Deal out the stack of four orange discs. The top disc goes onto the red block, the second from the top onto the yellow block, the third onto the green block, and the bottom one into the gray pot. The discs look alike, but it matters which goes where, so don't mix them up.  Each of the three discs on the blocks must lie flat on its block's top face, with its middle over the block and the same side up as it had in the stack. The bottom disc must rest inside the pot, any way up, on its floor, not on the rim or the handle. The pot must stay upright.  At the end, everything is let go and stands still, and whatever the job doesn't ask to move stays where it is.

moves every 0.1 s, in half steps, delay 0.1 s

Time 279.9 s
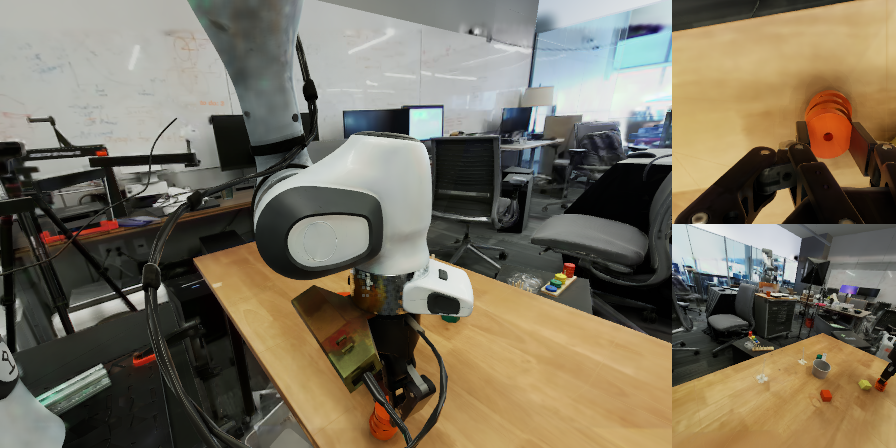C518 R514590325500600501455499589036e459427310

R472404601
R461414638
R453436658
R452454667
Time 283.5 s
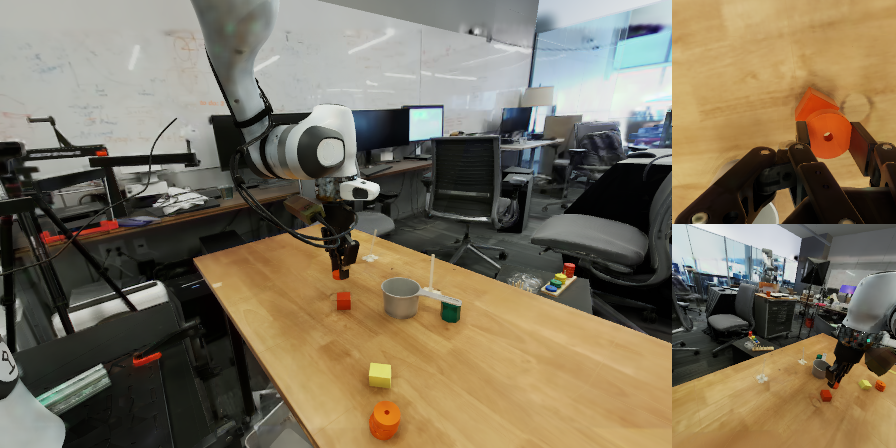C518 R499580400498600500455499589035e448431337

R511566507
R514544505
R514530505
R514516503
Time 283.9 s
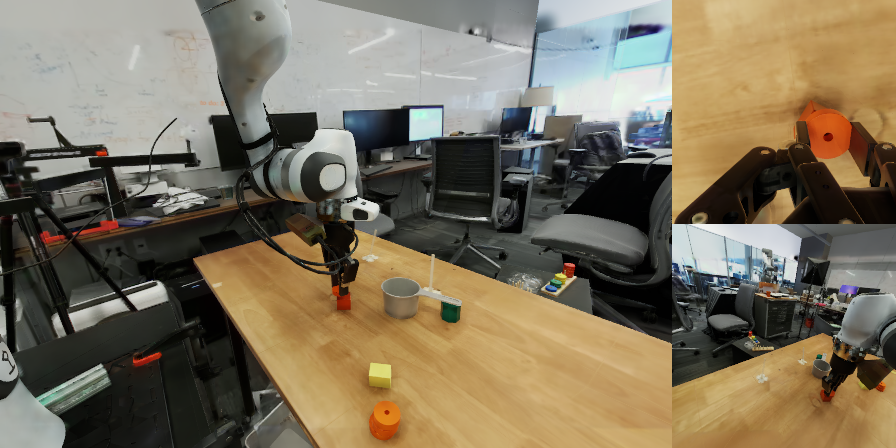C518 R498590400497600500455499589035e452437340

R514508503
R512504503
R512502501
R510502501
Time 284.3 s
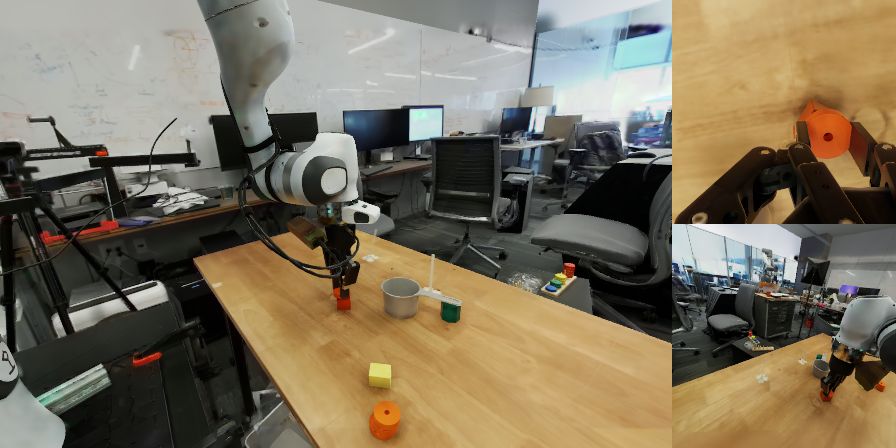C518 R499591400497600500455499589035e453438341

R510502499
R508502499
R504502500
hold
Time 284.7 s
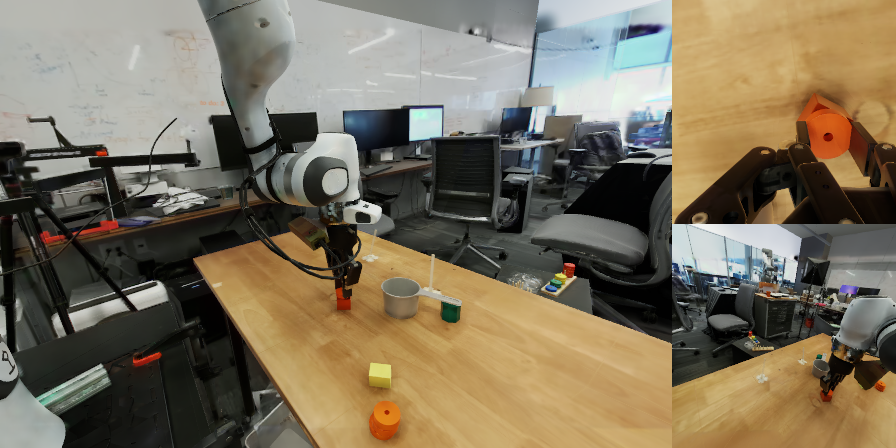C518 R501591400499600501456499590035e453438341

hold
hold
hold
hold
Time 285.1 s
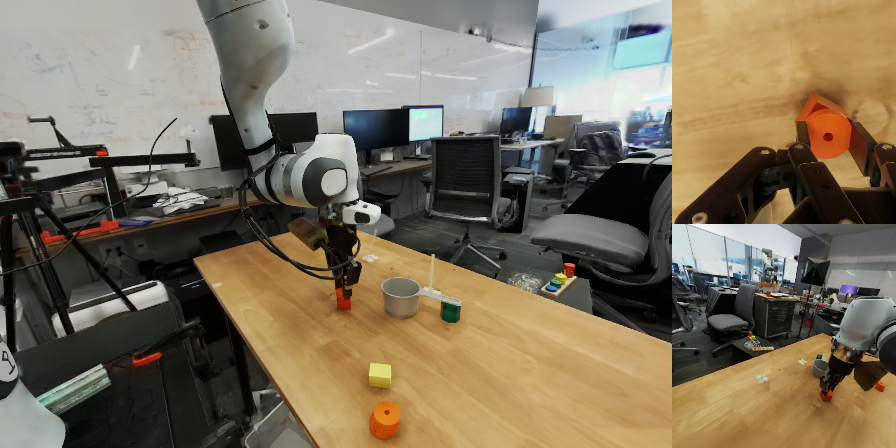C518 R500591401500600501455499590035e453438342

hold
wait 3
R498498498500500500540
R498496498500500500540
R498476498500500500540
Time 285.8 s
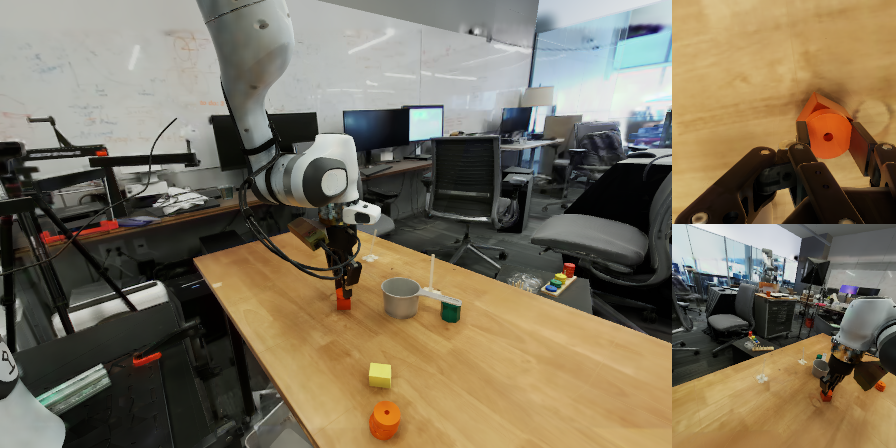C518 R501591401500600501456499590040e453438342

R498456498500500500536
R502426474500498500528
R501402446498498502519
R507412391498494502510
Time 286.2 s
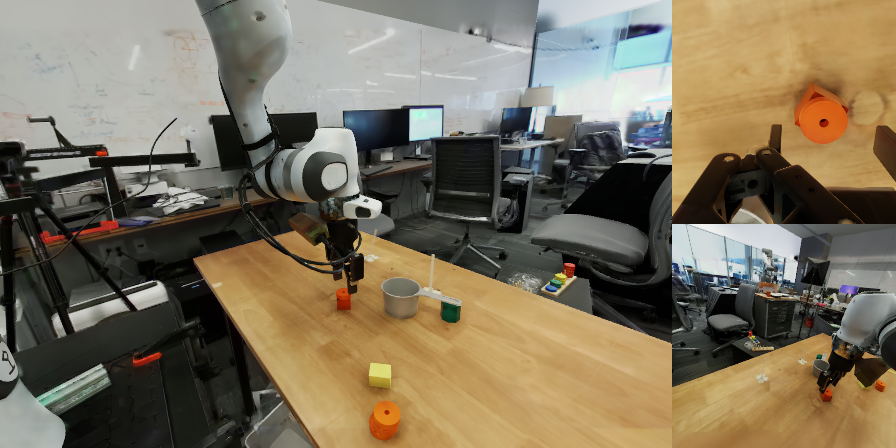C518 R502587401501600502456499590074e451435339

R511430349498490504500
R511458318498488504500
R510478310498486504500
R509492317500484502500
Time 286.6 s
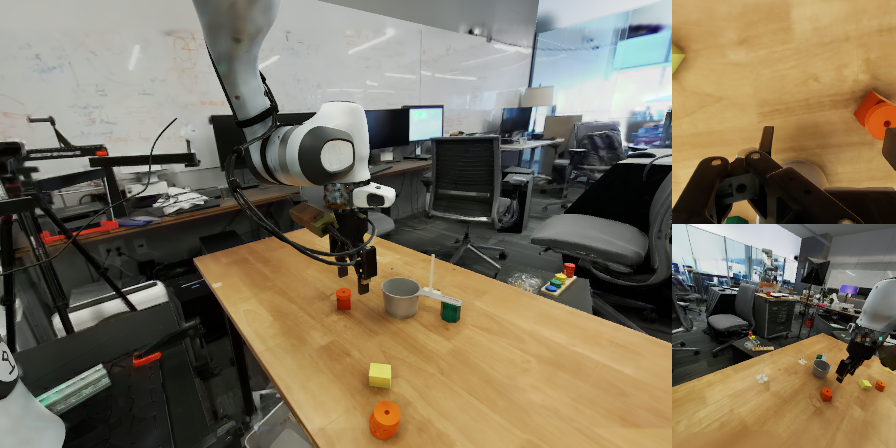C518 R506579381500600500453500589080e449427329

R509500323502482502500
R511508326502482502500
R516514328502482500500
R518524334502482500500
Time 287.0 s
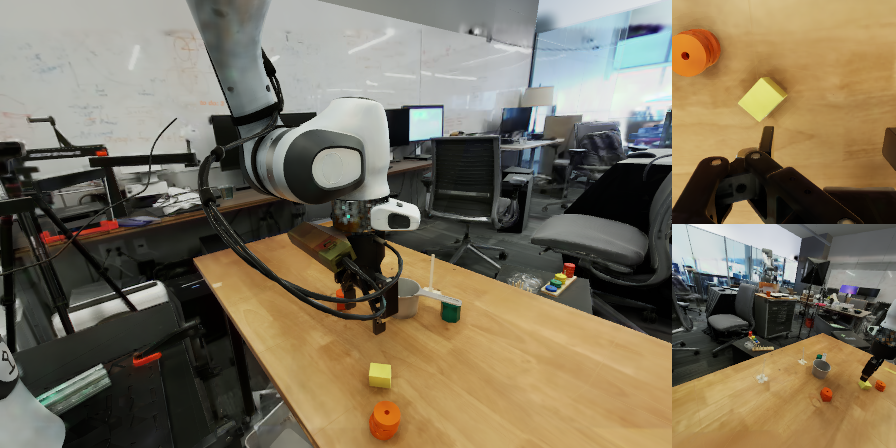C518 R509581354499600499448500585080e451424318

R521532340502482500500
R517540372502484500500
R516550402502484500500
R510552447502486500500
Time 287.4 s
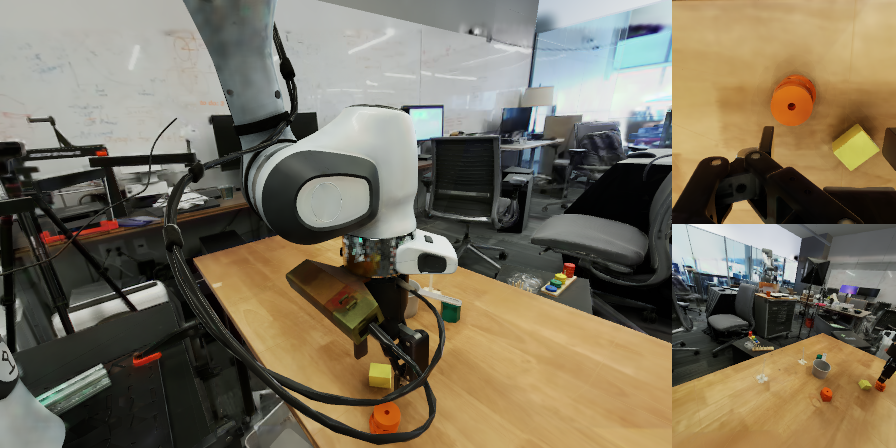C518 R512585330499600500443500582080e455424310

R506552477502488500500
R506542496502490500500
R508532503502492500500
R514520503
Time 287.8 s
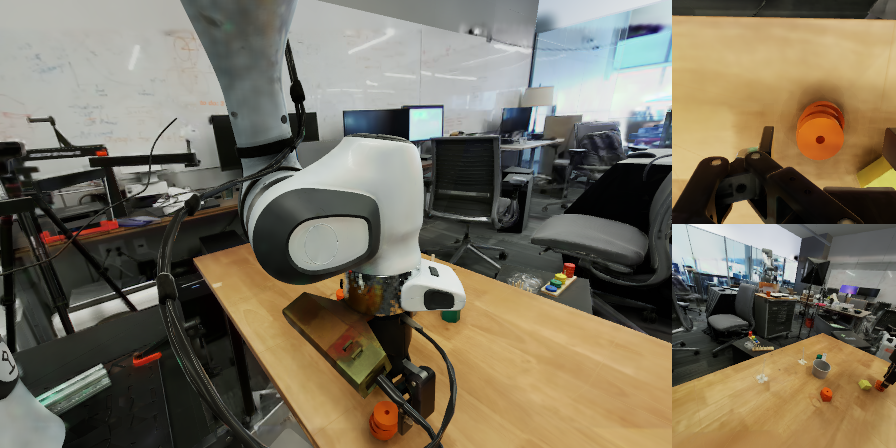C518 R511592325499600500441499580080e460428308

R516510501
R518506500
R516504501
R516504501
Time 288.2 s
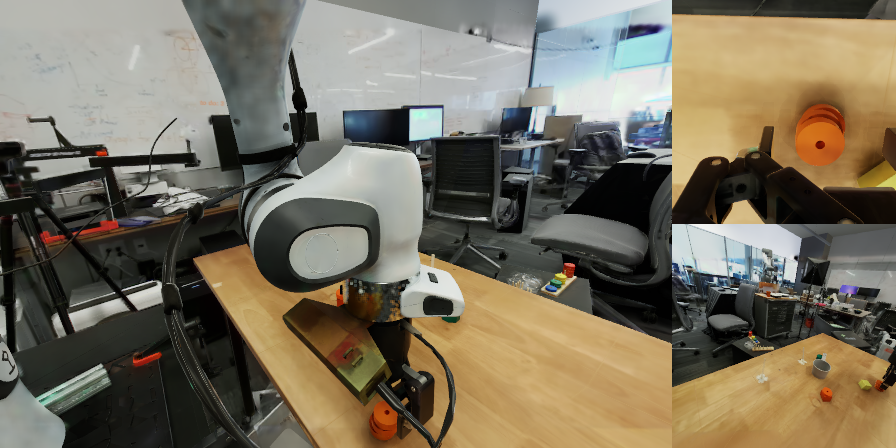C518 R511593325499600500440499580080e462429308

R514504501
R512504499
R508504499
R504502500
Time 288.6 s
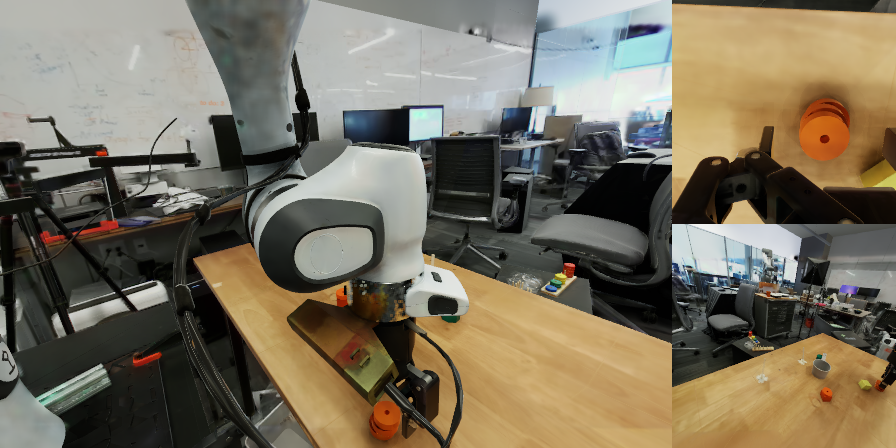C518 R513594325499600501439499579080e462429308

hold
hold
R498498504
R498498502
R498498502
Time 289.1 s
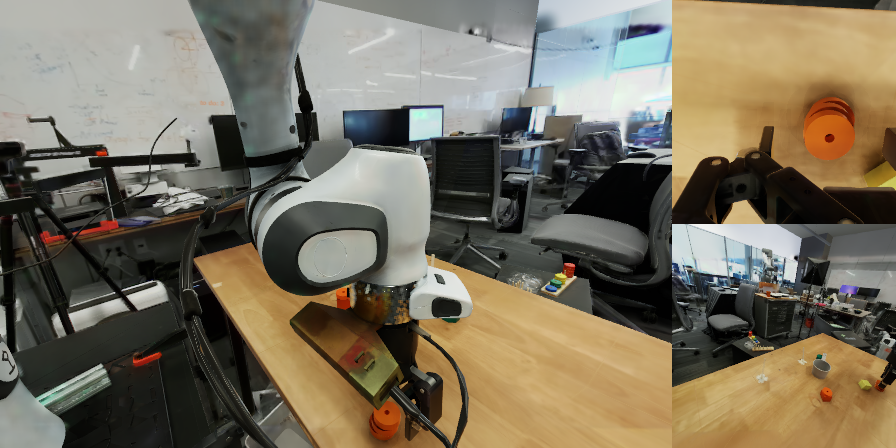C518 R513594325499600501438499579080e463430308

hold
hold
R498498500500502500460
R496498500500502500460
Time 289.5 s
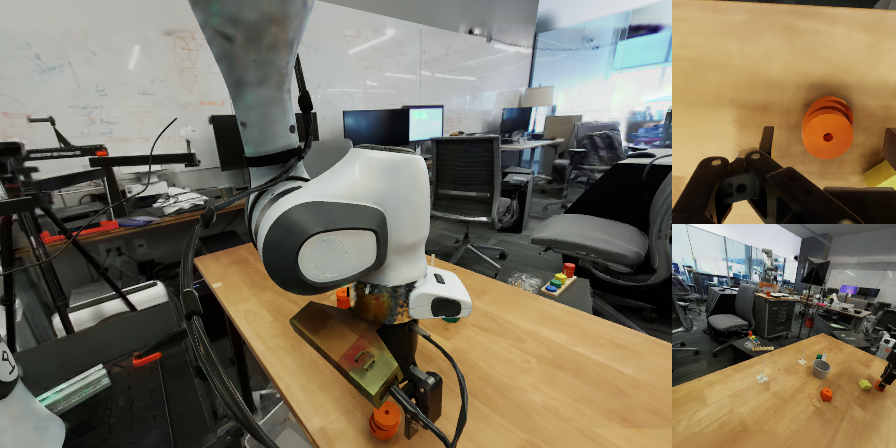C518 R513594325499600501438499579079e463430308

R496498500500502500460
R496498500500502500460
R496498500500502500460
R496498500500502500460
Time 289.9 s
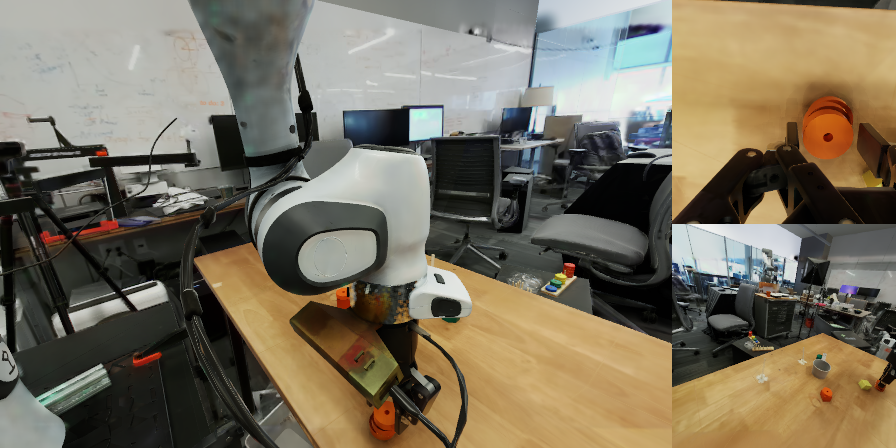C518 R513594325499600501438499579044e463430308

R496498500500502500460
R496498500500502500465
R496480500500502500465
R496462500498500500465
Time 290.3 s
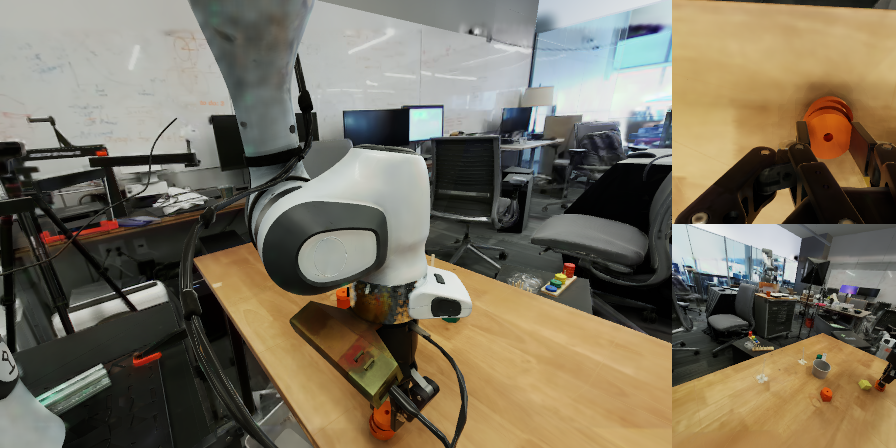C518 R513594325499600501438499579035e462430308

R498430520
R497400538
R498396568
R495402589
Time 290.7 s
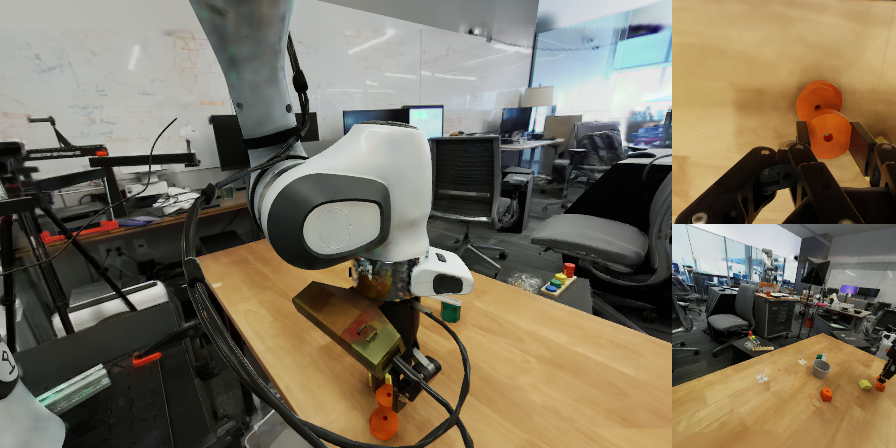C518 R514587329499600501438499579035e458426308

R491428587
R492452577
R497474554
R503488538
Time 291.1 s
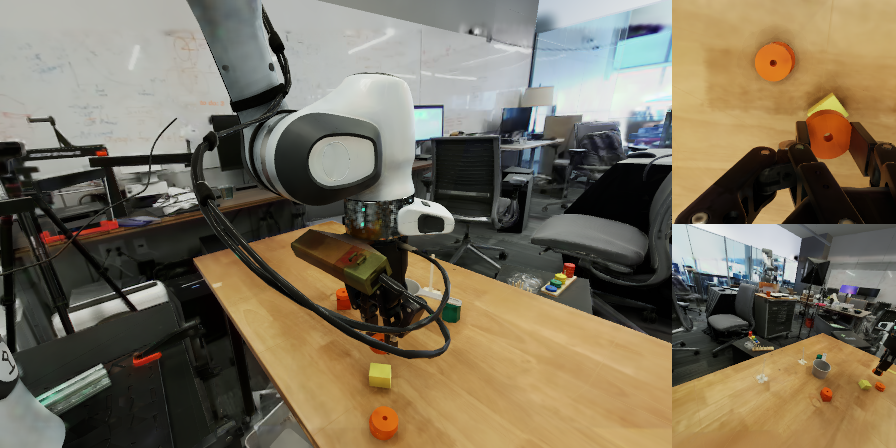C518 R514576341500600500438500578035e449420310

R504494522
R505498514
R505498510
R505498510
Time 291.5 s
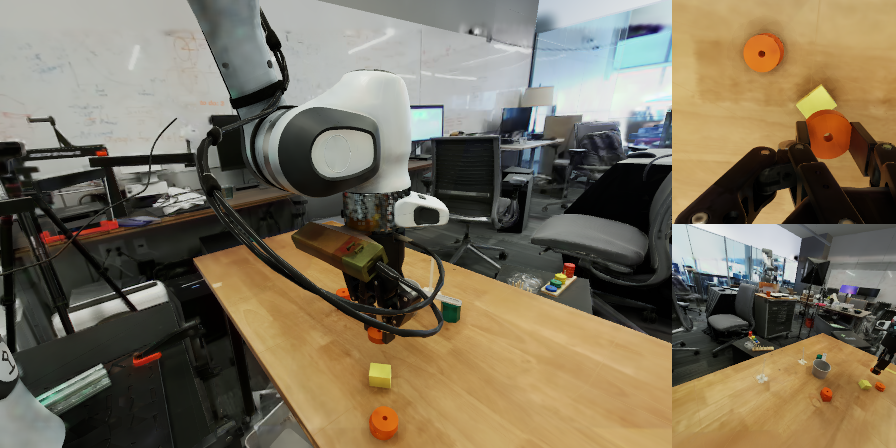C518 R513575343500600500438500578035e448420310

R505498510
R505500510
R503500508
R502502506
hold
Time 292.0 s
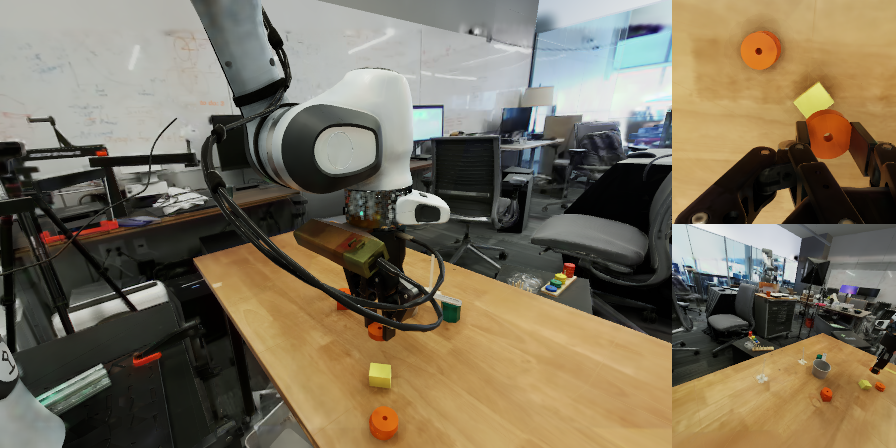C518 R514574345499600500438499579035e448420311

R502504498
R502504496
R502504496
R502502496
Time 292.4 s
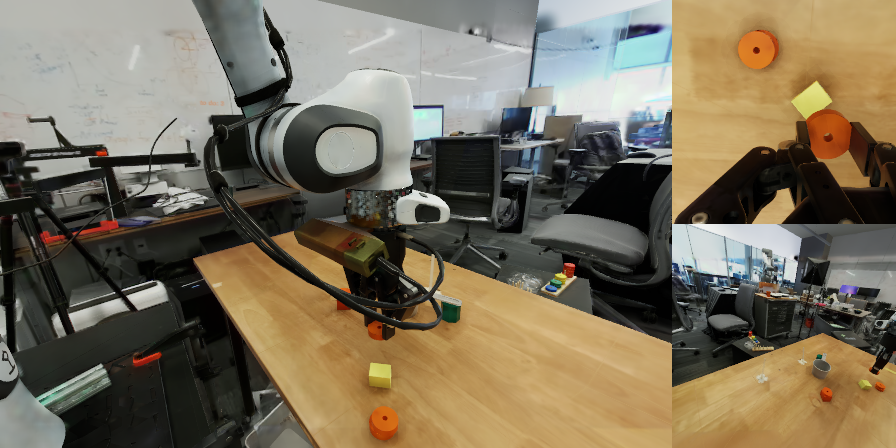C518 R514575345499600500439499579035e448420311

hold
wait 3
R500524498
R498548496
R500570496
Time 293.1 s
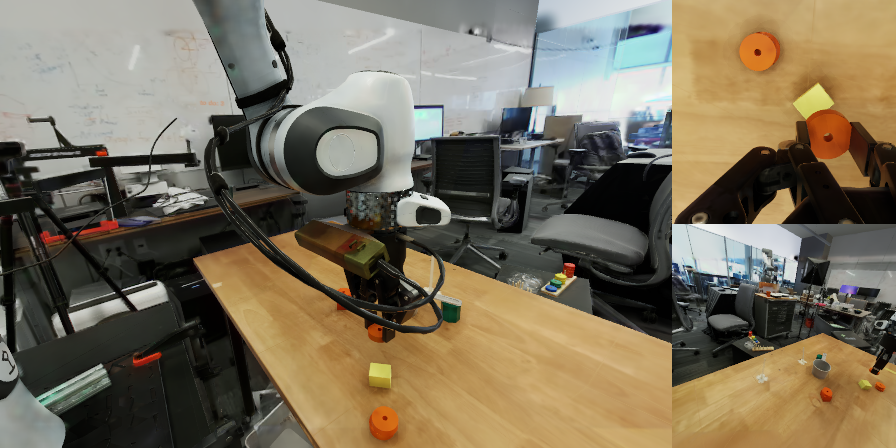C518 R514576344498600500439499579035e449421312

R502586498
R504578500
R506566501
R508546503
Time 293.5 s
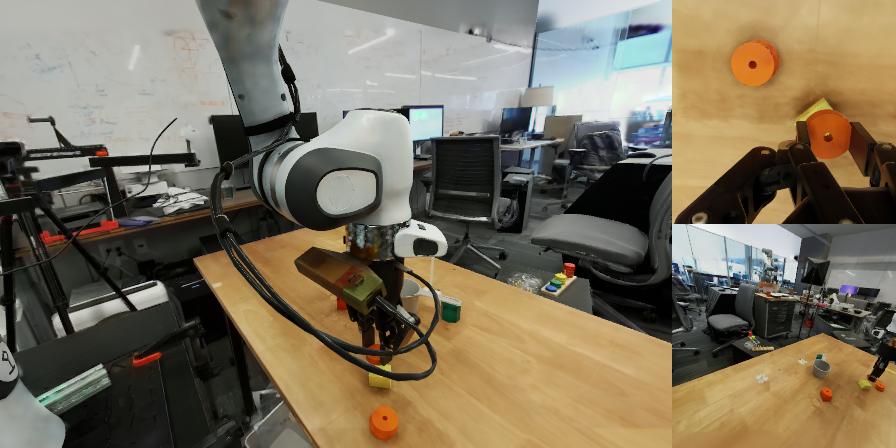C518 R512586343498600500439499579035e456426314

R510530505
R508516505
R508508503
R506504503
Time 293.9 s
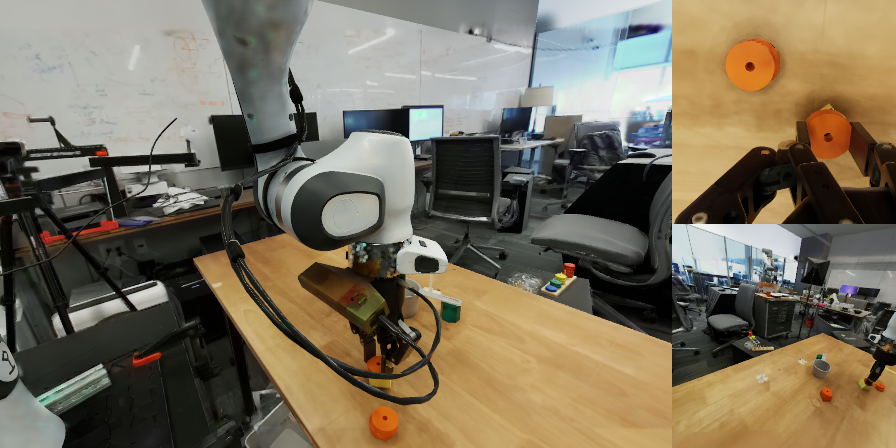C518 R513591344497600500439498579035e460429316

R504502504
R502502502
R502502502
hold
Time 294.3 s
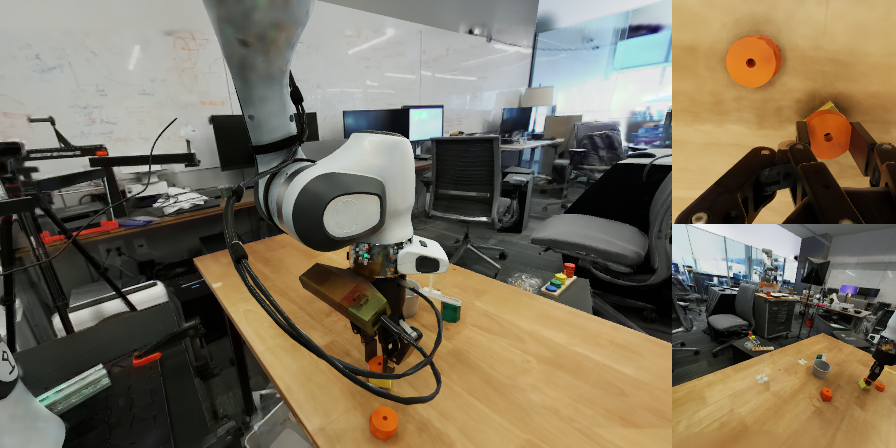C518 R513591344498600500438499579035e460430316

hold
hold
hold
hold
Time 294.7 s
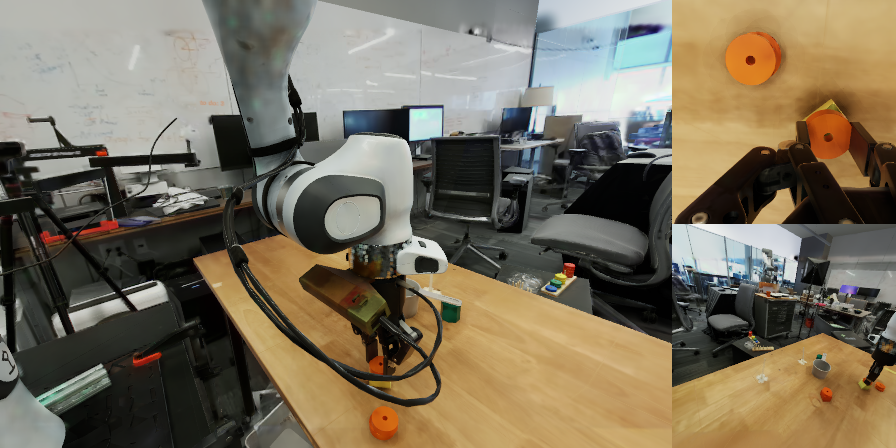C518 R514592344499600500438499579035e460430316

hold
hold
R498496498502500500540
R498496498502500500540
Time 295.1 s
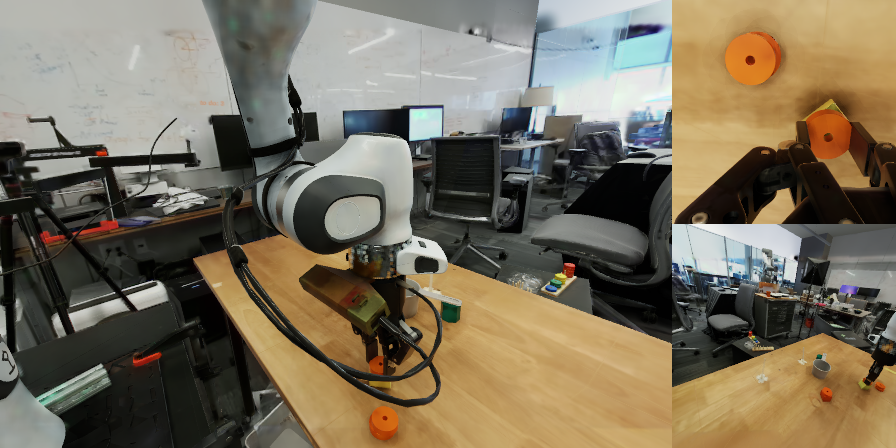C518 R514592344499600500438499579035e460430316

R498476498500500500540
R498458498500500500536
R496438478500498500528
R490426455500496502519
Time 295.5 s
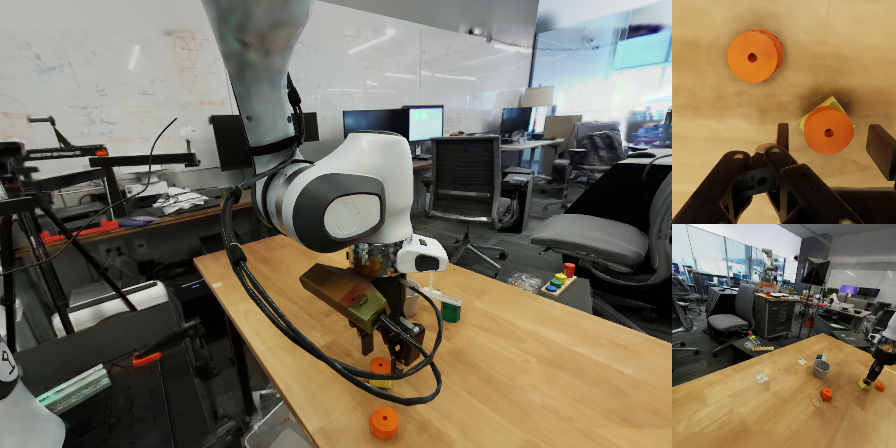C518 R515590344500600500439500579065e460429315

R485462415500490502510
R480504387500486504500
R477538398500486504500
R483558421500484502500
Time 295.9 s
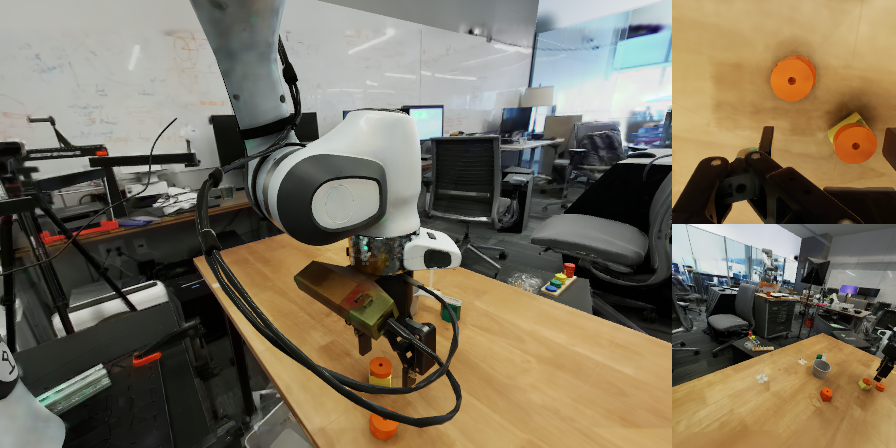C518 R514586333500600500437500578080e457425310

R491556461500486502500
R497552486500486500500
R502540502502490500500
R508530503500492500500
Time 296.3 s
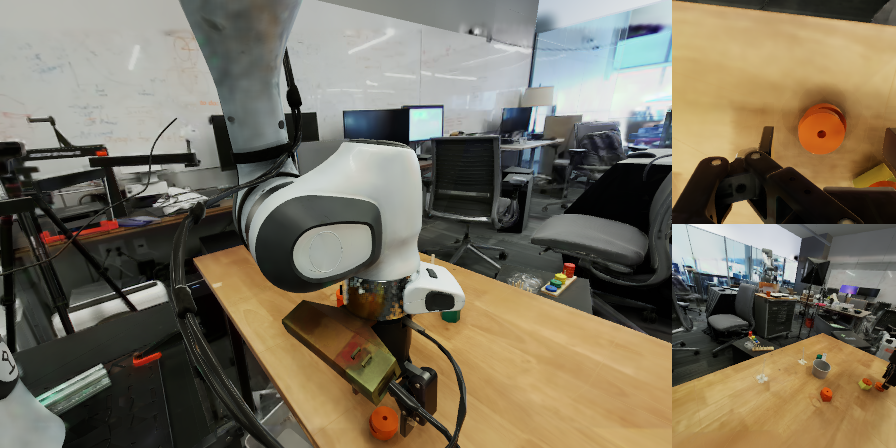C518 R511593325499600500433499575080e461429307

R512520503500494500500
R516512501500494500500
R518506500500494500500
R516504501
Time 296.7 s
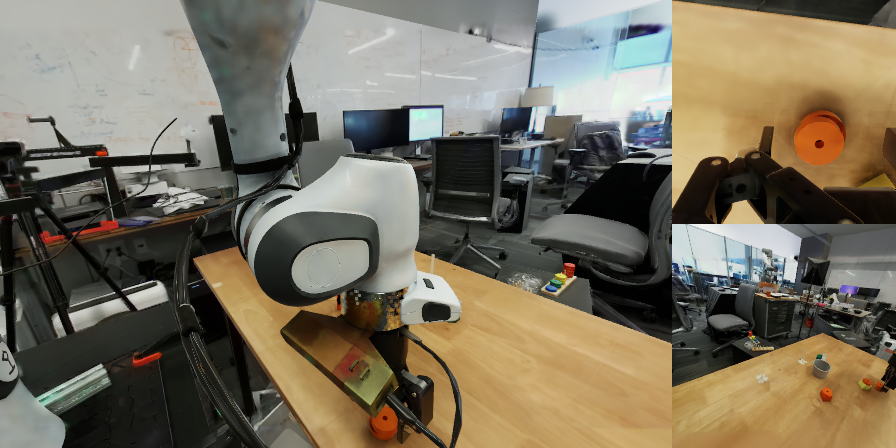C518 R510596325499600501433499574080e464431307

R516504501
R514504501
R510506499
R506504499
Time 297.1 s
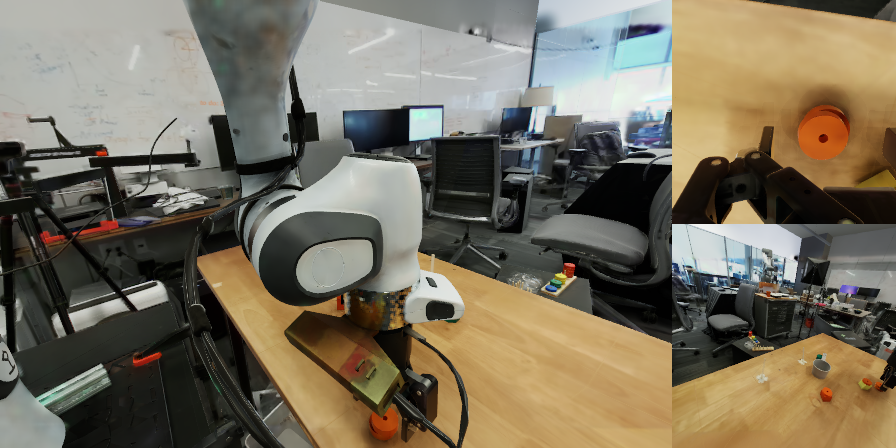C518 R512596325500600501432499573080e464431307

R502504498
hold
hold
hold
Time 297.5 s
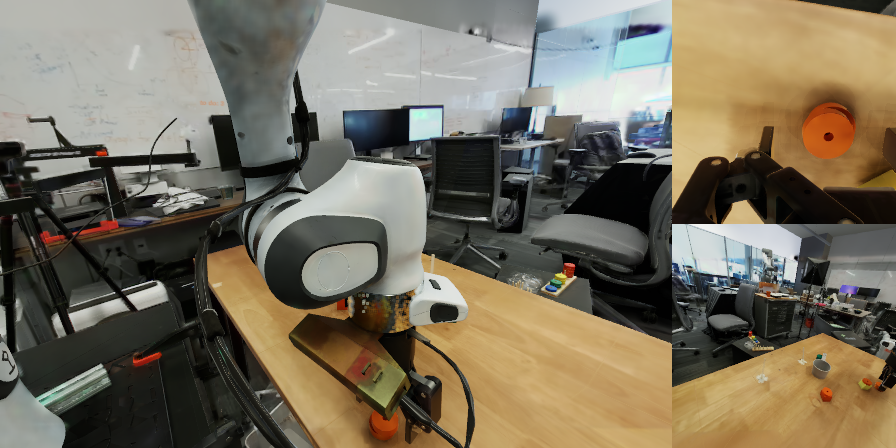C518 R513597325499600501431499572080e465432307

hold
hold
hold
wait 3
R498496502500500500460
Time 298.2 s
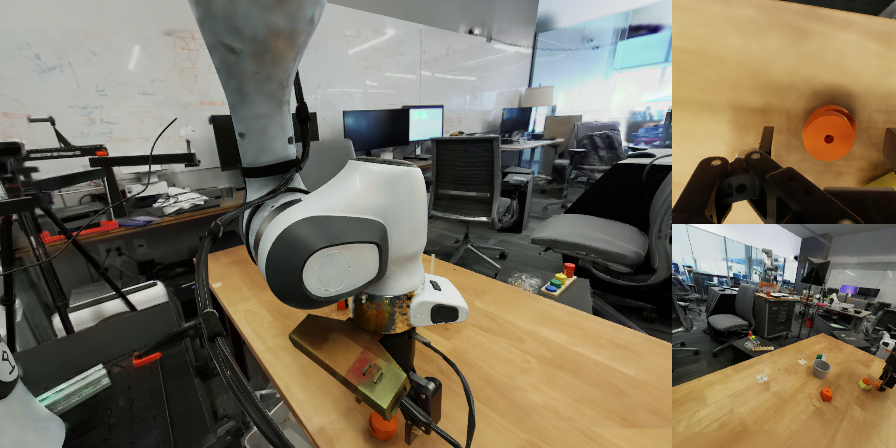C518 R512597325499600501431499572080e465432307

R498496502500500500460
R498496502500500500460
R498496504500500500460
R498496504500500500460
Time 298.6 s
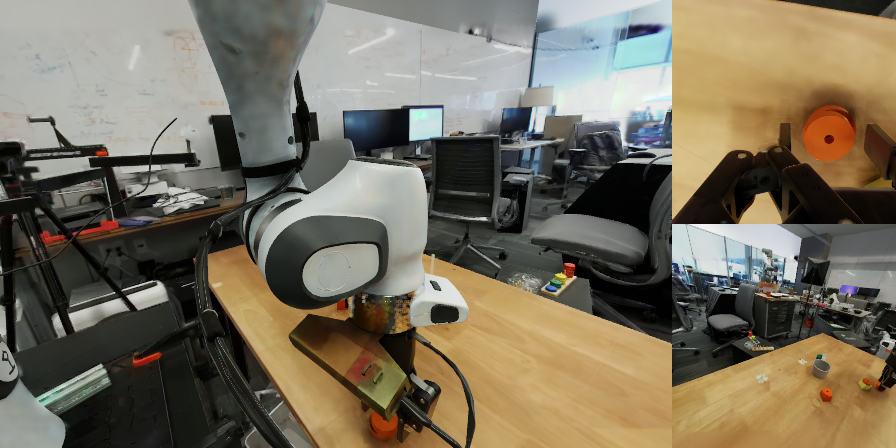C518 R512597325499600501431499572054e465432307

R498496504500500500460
R498496502500500498460
R498498502500500500464
R496478502500500500464
